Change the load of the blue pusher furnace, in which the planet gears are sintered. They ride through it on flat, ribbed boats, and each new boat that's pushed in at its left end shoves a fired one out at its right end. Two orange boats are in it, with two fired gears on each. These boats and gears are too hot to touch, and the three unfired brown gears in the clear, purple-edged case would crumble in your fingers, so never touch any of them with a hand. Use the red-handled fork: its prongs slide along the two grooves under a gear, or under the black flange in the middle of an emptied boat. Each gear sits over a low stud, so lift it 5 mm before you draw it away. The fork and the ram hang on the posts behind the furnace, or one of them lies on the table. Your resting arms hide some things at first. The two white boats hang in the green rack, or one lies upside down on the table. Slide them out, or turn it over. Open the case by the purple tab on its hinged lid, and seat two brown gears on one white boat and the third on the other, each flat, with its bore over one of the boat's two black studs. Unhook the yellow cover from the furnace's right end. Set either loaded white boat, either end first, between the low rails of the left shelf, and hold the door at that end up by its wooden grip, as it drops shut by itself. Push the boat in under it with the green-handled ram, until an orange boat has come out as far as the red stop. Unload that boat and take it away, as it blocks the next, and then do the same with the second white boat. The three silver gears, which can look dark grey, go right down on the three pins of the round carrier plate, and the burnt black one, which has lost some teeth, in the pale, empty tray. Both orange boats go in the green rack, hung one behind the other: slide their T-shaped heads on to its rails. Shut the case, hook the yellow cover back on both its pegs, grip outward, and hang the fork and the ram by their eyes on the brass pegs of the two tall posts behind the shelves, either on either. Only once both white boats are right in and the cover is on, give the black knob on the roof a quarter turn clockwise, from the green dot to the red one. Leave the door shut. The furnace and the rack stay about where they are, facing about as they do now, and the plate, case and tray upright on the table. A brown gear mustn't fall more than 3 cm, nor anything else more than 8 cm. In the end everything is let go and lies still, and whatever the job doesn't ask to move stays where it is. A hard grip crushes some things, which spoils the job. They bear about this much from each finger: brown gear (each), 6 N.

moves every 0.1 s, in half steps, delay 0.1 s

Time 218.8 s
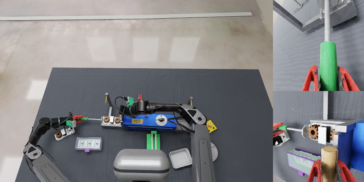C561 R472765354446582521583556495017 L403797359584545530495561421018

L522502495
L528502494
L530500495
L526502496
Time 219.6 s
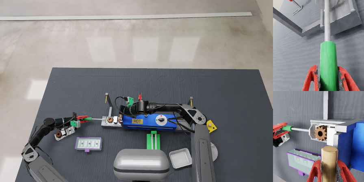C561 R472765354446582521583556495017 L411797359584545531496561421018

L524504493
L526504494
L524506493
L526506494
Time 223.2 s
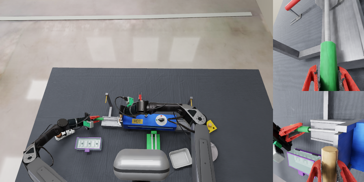C561 R472765354446582521583556495017 L430797359582546533497562422018

L537502490499504498490
L533502491499506496490
L529502490497506495490
L529502490497506495490
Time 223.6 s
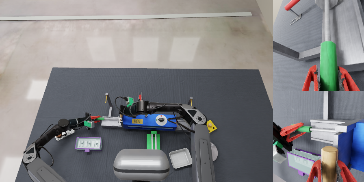C561 R472765354446582521583556495017 L431797359582547533497562422018

L529502490497506495490
L527502490497506495490
L520500492
L512500494
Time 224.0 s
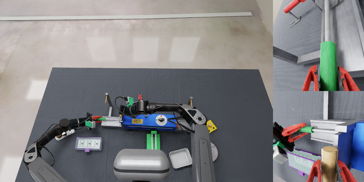C561 R472765354446582521583556495017 L434798358583546532496562421018

L505500495
L501500496
L501500496
L501500496
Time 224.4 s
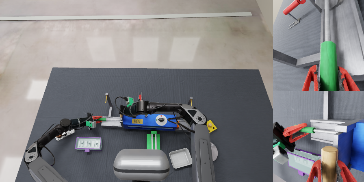C561 R472765354446582521583556495017 L435798358584545531496561421018

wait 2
L503500497
L507500496
L509500496
L509500496
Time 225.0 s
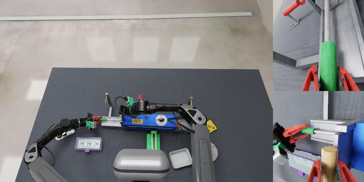C561 R472765354446582521583556495017 L436797358584545530496561421018

L509502498502500499490
L509502498
L511504498
L513502499
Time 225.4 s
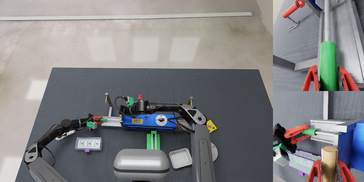C561 R472765354446582521583556495017 L437797357584544530496561421018

L515502499
L515502499
L514504501
L516504502
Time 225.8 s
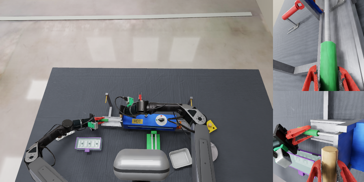C561 R472765354446582521583556495017 L439797357585544530496562421018

L516502502
L516502502
L518502502
L524504502
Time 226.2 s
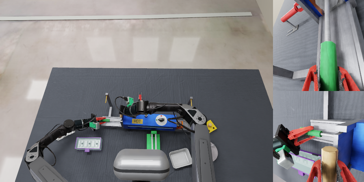C561 R472765354446582521583556495017 L441797356585544530496561421018

L528504502
L530502503
L528502502
L528500502
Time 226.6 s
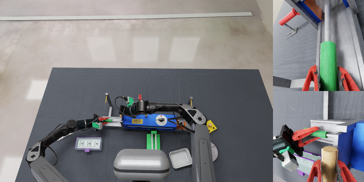C561 R472765354446582521583556495017 L446798356585544530496561421018

L528500502
L528500504
L528502504
L526500504
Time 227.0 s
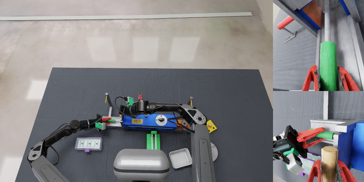C561 R472765354446582521583556495017 L451798355585544530496561421018

L519500505
L515500506
L515500506
L517500506
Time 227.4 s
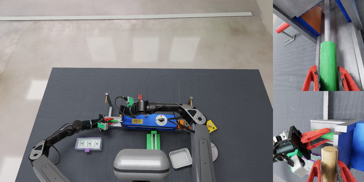C561 R472765354446582521583556495017 L455798355585544529496561421018

L517500506
L517500506
L515500507
L513500507
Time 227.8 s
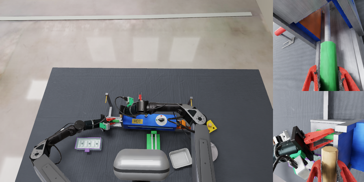C561 R472765354446582521583556495017 L458798355585544529496561421018

L509500506
L506500508
L506500508
L506500508
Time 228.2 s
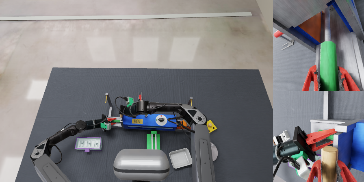C561 R472765354446582521583556495017 L459798355585544529496561421018

L509500506
L508500508
L506500508
L506500508
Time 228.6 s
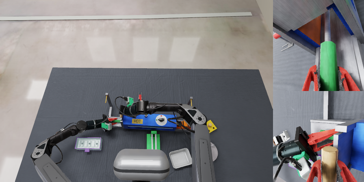C561 R472765354446582521583556495017 L461798355585544529495561421018

L504500507
L504500507
L506500508
L506500508
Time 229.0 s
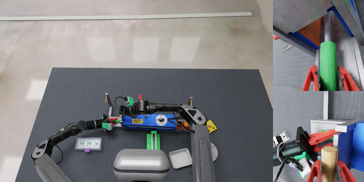C561 R472765354446582521583556495017 L462798355585544529495561421018

L504500507
L506500508
L506500508
L508500508
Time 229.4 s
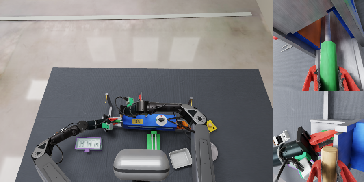C561 R472765354446582521583556495017 L462798355585544529495561421018

L511498507
L511498507
L511498507
L509498506
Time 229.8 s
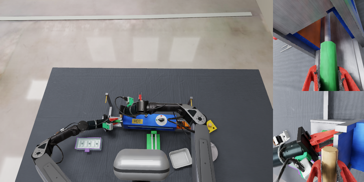C561 R472765354446582521583556495017 L462798355585544529495561421018

L506498508
L507498506
L507498506
L507498506
L507498506
L507498506
L507498506
L506498508
L506498508
L507498506
L507498506
L496498507
L488498509
L477498511
L469498511
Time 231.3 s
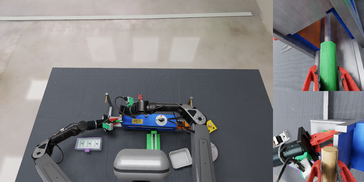C561 R472765354446582521583556495017 L462798354585543529496561421018

L460498513
L452500513503496505490
L443502514503496507490
L439502515503494507490
